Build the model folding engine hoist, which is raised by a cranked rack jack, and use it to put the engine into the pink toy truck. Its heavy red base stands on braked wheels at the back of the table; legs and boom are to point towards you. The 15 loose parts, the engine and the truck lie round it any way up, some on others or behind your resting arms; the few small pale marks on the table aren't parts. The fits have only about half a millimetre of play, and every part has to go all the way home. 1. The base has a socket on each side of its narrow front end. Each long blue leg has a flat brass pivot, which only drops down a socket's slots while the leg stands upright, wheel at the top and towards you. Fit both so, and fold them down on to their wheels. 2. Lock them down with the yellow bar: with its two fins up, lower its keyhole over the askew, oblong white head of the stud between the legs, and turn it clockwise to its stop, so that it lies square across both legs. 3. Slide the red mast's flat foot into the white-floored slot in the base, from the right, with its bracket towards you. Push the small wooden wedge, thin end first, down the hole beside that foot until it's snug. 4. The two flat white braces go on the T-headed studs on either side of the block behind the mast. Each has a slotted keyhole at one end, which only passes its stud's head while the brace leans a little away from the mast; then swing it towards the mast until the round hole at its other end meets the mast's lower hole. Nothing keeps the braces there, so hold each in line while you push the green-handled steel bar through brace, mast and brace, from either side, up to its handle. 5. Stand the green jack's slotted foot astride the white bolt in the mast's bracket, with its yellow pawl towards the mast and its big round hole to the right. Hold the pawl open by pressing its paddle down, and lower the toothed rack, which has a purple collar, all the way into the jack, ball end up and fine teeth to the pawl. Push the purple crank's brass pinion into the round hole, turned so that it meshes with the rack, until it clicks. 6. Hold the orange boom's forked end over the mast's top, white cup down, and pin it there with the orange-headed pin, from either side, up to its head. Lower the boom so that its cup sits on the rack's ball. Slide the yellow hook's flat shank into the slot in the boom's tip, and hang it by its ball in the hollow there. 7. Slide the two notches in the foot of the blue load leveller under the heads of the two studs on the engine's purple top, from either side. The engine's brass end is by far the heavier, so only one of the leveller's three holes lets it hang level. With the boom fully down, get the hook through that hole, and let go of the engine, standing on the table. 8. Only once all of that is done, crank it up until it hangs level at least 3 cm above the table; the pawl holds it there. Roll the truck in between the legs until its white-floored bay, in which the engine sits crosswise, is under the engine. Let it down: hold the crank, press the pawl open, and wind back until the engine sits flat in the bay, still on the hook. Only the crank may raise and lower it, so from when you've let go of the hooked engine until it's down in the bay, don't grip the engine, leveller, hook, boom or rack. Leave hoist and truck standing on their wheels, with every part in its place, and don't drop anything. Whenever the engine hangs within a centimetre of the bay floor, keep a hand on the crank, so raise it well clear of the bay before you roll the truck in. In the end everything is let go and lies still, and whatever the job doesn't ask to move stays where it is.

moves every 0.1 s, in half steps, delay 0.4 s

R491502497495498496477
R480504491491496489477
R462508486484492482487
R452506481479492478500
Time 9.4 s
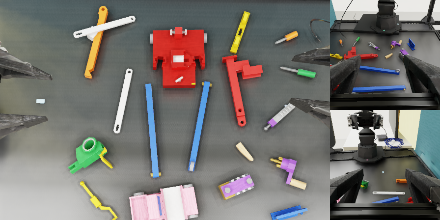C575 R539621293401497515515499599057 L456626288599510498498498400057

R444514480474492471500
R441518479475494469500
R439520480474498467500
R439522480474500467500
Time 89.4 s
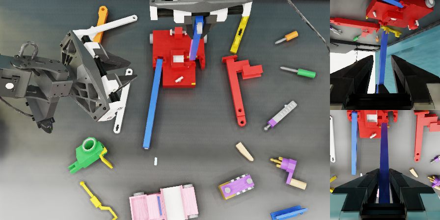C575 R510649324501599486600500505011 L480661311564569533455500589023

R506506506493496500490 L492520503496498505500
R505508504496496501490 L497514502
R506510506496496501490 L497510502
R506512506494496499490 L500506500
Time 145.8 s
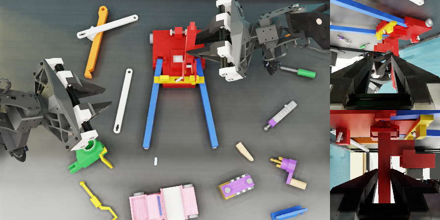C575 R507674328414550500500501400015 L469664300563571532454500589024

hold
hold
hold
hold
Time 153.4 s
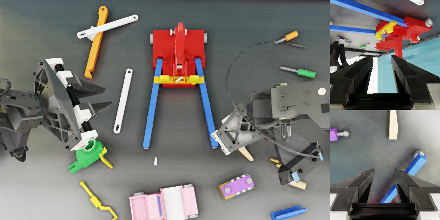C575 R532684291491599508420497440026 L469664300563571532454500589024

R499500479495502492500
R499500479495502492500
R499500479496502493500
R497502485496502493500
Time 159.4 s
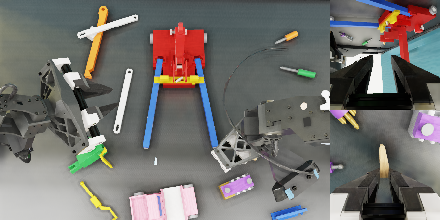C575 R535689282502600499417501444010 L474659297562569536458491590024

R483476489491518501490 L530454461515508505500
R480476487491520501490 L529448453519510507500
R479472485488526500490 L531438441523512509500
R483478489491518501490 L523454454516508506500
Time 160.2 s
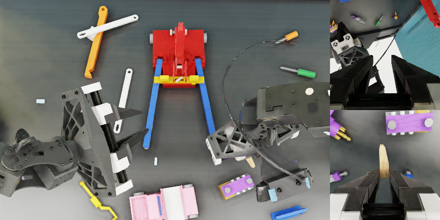C575 R533680278504599488405500468010 L487641282561564546472463589024

R480478487490518499490 L502458448512508507500
R475474488488522500490 L499456441514510510500
R470470484486524500490 L496448428516512513500
R475478488488518500490 L497460445511510510500
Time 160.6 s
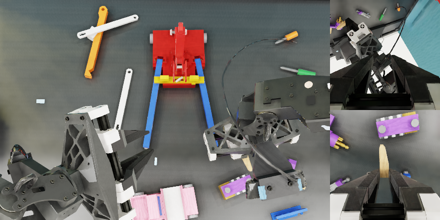C575 R532677276504598481402501480010 L489634273559564549479453586024

R471476485487518499490 L490462449509510511500
R465470482486522497490 L486460442512510514500
R464466481483524497490 L480458432513512516500
R454458477481528496490 L485468441512512514500
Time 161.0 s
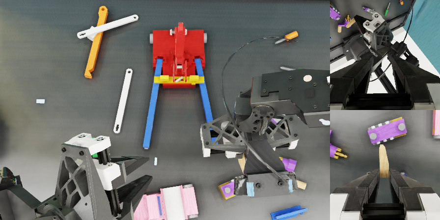C575 R530674274503597475400501492010 L489628262557564551488445582024

R444448472477532494490 L490480459508510512500
R434440469472532494490 L498486482504504507500
R433438470472530494490 L501488494
R448452479479522497490 L501490497
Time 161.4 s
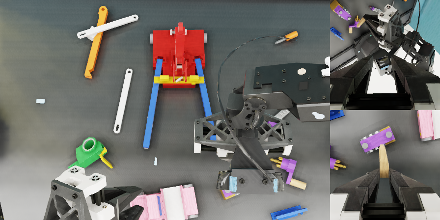C575 R526669271502594467400504505010 L487623252554566552499438579024

R448450479479520497490 L500488500
R443442478476520496490 L500488500
R445446478478518495490 L500488500
R445440478478516495490 L500488500
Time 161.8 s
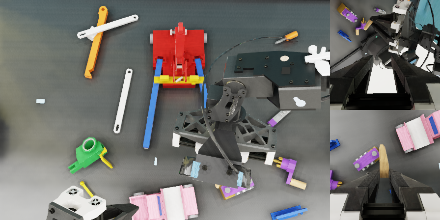C575 R518661267500589454403512523010 L486622248552567553504436577024

R441432476475518495490 L500492500
R444434477476516496490 L501494502
R449436481476514496490 L499494503
R455440482477510498490 L500496500
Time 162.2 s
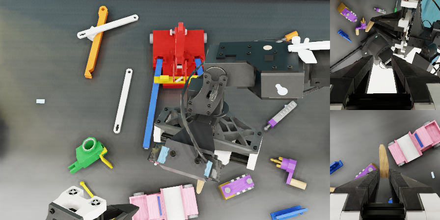C575 R510653263499583444407520532010 L486622248552567553504436577024

R460446486480508499490 L500496500
R465452487484506501490
R472460490488506503490
R477466494489504502490
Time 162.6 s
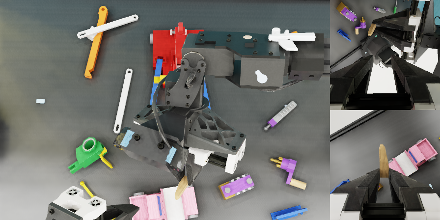C575 R503644260497575434412530537010 L486622248552567553504436577024

R480466494489504502490
R480468494489502502490
R481470493492502503490
R482470495492502503490
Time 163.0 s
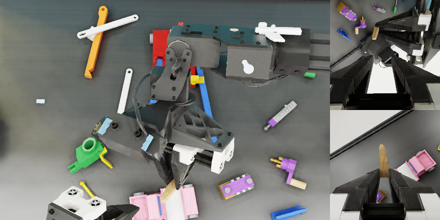C575 R499639258497570429414535538010 L486621248552567553504436577024

R482468495491502504490
R484472494493502504490
R488478496494502506490
R491482497496502505490
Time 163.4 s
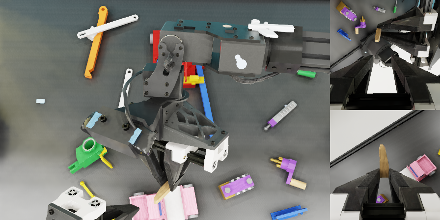C575 R497636257497568426416538538010 L486621248552567553504436577024

R492482498496500505490
R492482498497500507490
R492484498496500505490
R492484498497502507490
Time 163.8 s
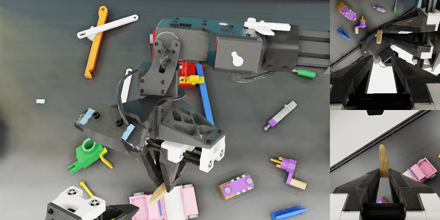C575 R496634257497566425416540538010 L486621248552567553504436577024

R493486500
R497494499
R497494499
R500494500
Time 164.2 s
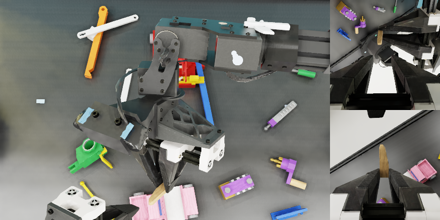C575 R495634257497565424416540537010 L486621248552567553504436577024

R502496499
R502496499
hold
R502496499
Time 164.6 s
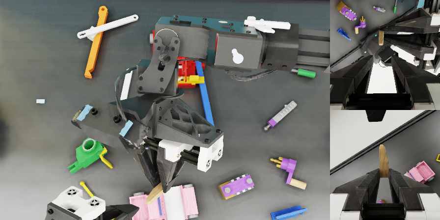C575 R494633256496565424416539538010 L486621248552567553504436577024

hold
L507512510501500497500
L512522518501500494500
L511526521
L512528526
L513524527
L514522525
L513520523
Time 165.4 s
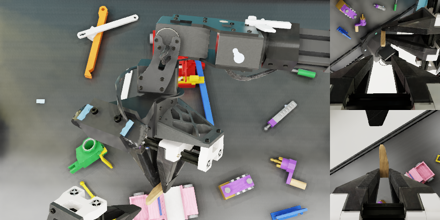C575 R494632256495565424416538538010 L487623248555566552504436577024

L513520523
L511520521
L508522519
L506520517
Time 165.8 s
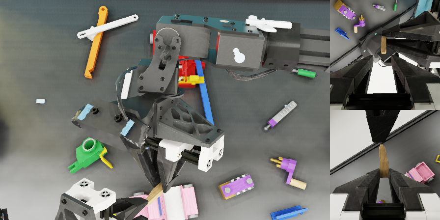C575 R494632256495565424416538538010 L489625251555565552503436577024

L505520516
L504518514
L504518514
L503514512
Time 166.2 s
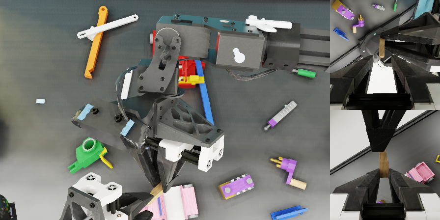C575 R494632256495565424416538538010 L490626252555565552503436577024

L503514512
L502514511
L503516512
L504514509
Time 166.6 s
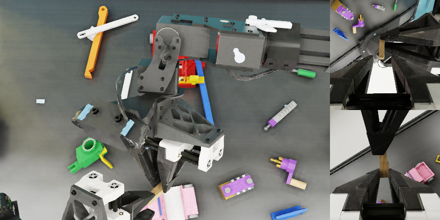C575 R494632256495565424416538538010 L491627253556565552503436577024

L502512506
L500508500
L499504498
hold
hold
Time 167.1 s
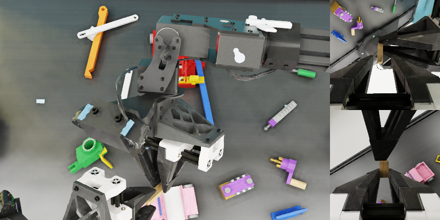C575 R494632256495565424416538538010 L491628254554565553502436577024

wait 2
L500500500500500500477
L500500500500500500477
L500500500500500500488
L500500500500500500495
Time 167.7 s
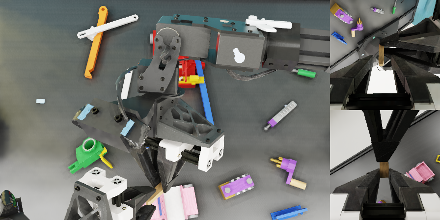C575 R494632256495565424416538538010 L491629254554565553503436576024

L500500500500498500495
L501498502500498500495
hold
hold
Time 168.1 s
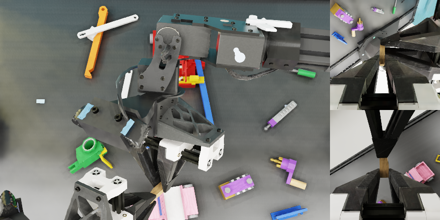C575 R495632257495565424416538538010 L491629254554565553503435576006

hold
hold
R499500498500500500514
R499500498499500498514
R498498501500500500511
L502496499
L500498500
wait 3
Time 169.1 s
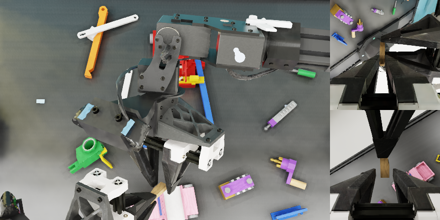C575 R495632257495565424416538538023 L491629254554565554503435576006

hold
R498486518 L504498499507502496495
R499474534 L506500498511504495495
R502466551497504495500 L510502501521506491495
R507464562492510488500 L511508498528506489495
R510478548486516478500 L512510497535510487495
R512494530481522472500 L512510497539512486495
R512504514478524469500 L513508498542512487495
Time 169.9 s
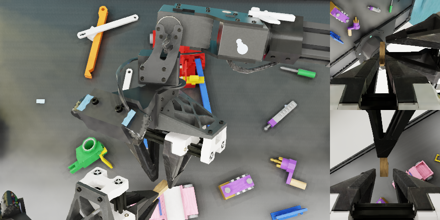C575 R495629259495564424415538537023 L492628255555562556501433574006

R514510507476524468500 L512506500543514486495
R516506506476524468500 L509504499543516486495
R516502506476524468500 L509502499543516486495
R516502506476524470500 L506502501542516487495
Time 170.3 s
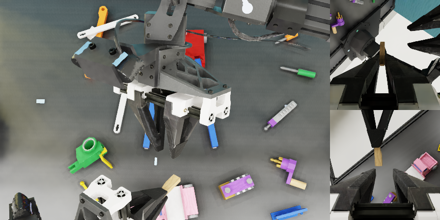C575 R496624267494559419426552543023 L495628256562545563496420560006

R518504505475524469500 L506504501543518489495
R516504506475524469500 L503506501543520489495
R516504506476524468500 L500506500543520489495
R514504507476524468500 L498508504542520492495
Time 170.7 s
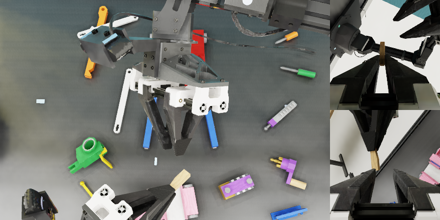C575 R498626269493548413445571544023 L498627257571524567492409541006

R514504507475522469500 L495510503543522493495
R513504506475522469500 L492514510540520495495
R514506507475522469500 L489514512537520495495
R514506507475522469500 L487510513531518496495
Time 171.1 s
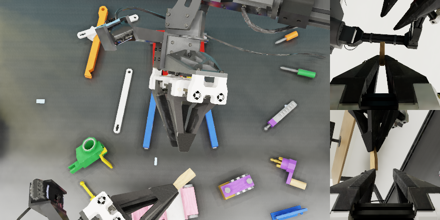C575 R500626270487537408467586539023 L499627257579503562487403520006

R513506506473522470500 L487506513525516498495
R512506504473520470500 L488502508514510500495
R510506505474520471500 L492500505507504500495
R508506497481514479500 L492498503
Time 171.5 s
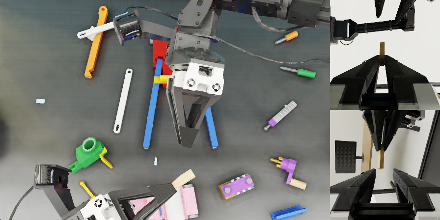C575 R502627271481526405490595529023 L498630258585487550485401500006

R505508490488508486500 L492496503
R503506483492504491500 L492498503
R502506482494504494500 L492496503
R505506482 L494498502
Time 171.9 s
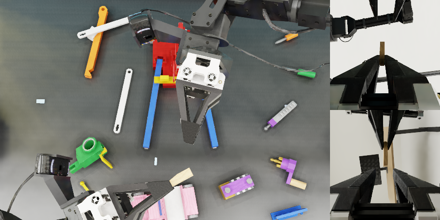C575 R503627272473516405510598514023 L498630259588484545485401494006

R506504484 L497498502
R507504488
R507504488
R507504488
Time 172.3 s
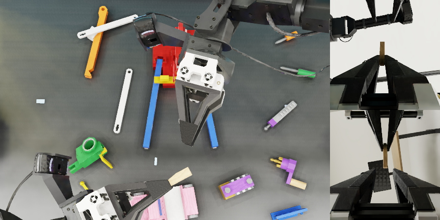C575 R503628272469513406515598509023 L497630259588483545485401494006

R507504488
R505504492
R502502496
hold
hold
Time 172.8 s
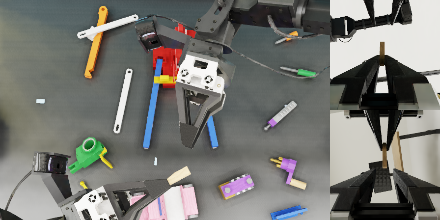C575 R503628271469513406516598508023 L497630259588483545484401493006

hold
R497502485500498500500
R494502473501496502500
R496502476
R495504477
R491504482
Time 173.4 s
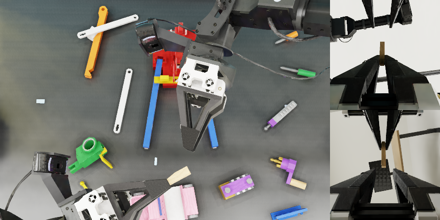C575 R504628270469513406516598508023 L497630259588483545484401493006

R492504484
R494504483
R495506484
R495506484
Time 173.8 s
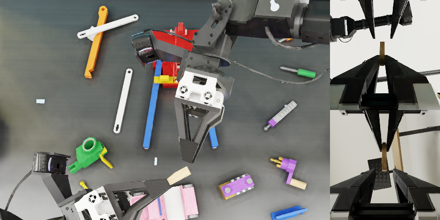C575 R503629265471513405515598509023 L497630259588483544484401493006

R495504489
R496502493
R496502493
R495504496
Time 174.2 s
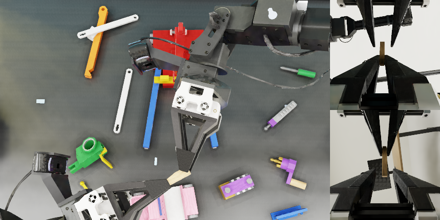C575 R502629262471513405515598509023 L497630259588483544484401493006

R497504499
R498504501
R498504501
R498504501
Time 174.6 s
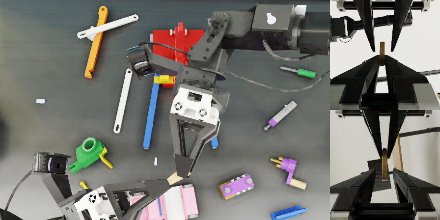C575 R501629261471513405515598509023 L497630259588483544484401493006

R498504501
R499504503
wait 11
R500500500500500500477
R500500500502500499477
R500500500500500500489
R498500501500500500495
R500500500502500499495
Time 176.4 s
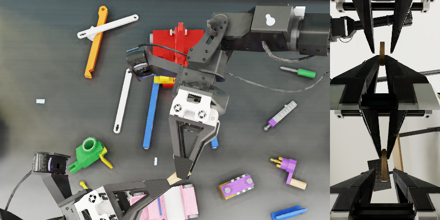C575 R501629260471513405515598509017 L497630259588483544484401493006

R500500500500500500495
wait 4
L500500500502500499514
L498500501502500499513
L500502500500500500511
L500502500
hold
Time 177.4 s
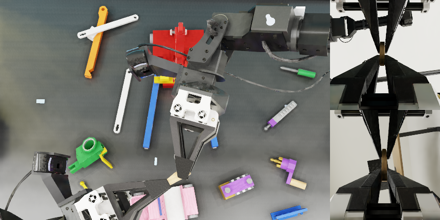C575 R501629260471513405515598509006 L497630259588483544484401493007

hold
hold
hold
hold
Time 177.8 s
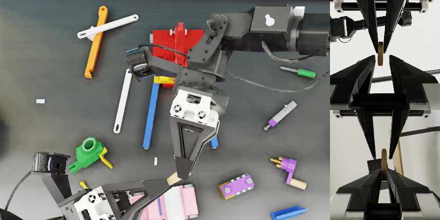C575 R501630260471513405515598509006 L497630259588483544484402493018

R500502507500506493495 L481506489
R502508518500510488495 L462508479
R506512527500518481495 L447508477494498499500
R509512535501524476495 L441510479489494498500
R514516539500528471495 L462508511477486498500
R516520542499530469495 L485506536469478496500
R516524542498530468495 L502504554463474495500
R516524542498530468495 L509500558462472494500
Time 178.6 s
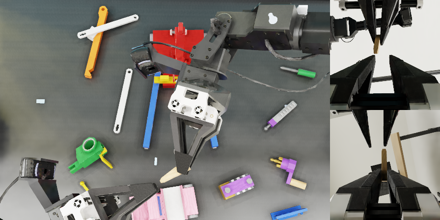C575 R501632263466515407525597507006 L491632258587484547484401495018

R517524541496530469495 L512498559461474492500
R516528540496530469495 L511498557460474490500
R517530541496532469495 L510500551460474490500
R516532542495532470495 L510500551462474489500
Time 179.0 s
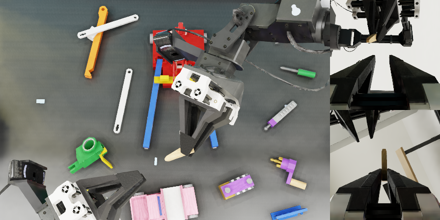C575 R503636270454522414544590499006 L488634264581492559483402511018

R516534542494532468495 L508500549461474487500
R515532541492532469495 L509500547461474487500
R517536541492532469495 L510500544462474486500
R517536541493532471495 L510500544462474486500
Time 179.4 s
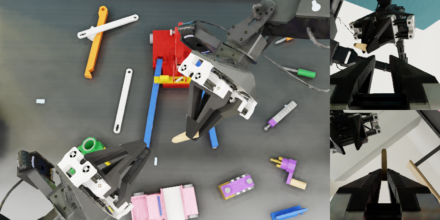C575 R505641277443529423560579485006 L489635274570504571475408529018

R516536542493534471495 L508500542463476484500
R514536543492534469495 L507498541463474484500
R516536542490534471495 L506498539464474481500
R515538545490534473495 L507496536464474481500
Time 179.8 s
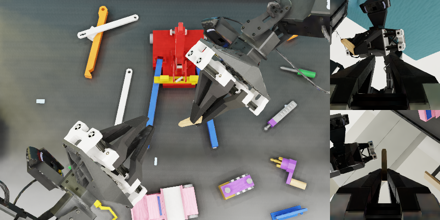C575 R507647285435536433569565468006 L490636283558516580463418544018

R513538546490536473495 L507498533464476481500
R514540543490536473495 L507496533464474481500
R512538544490536473495 L506498532464474481500
R512538544489536476495 L508500531464474478500
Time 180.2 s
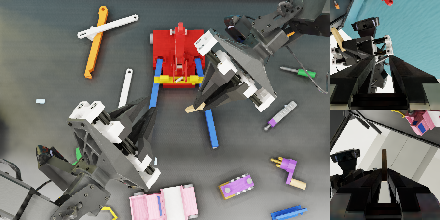C575 R509653292429544445570550449006 L490637290547529583448433553018

R510540548489536476495 L506502532464472478500
R508540549489538476495 L507504529465472480500
R507542551487538477495 L506502527465472480500
R507544551487538477495 L505506523465472480500
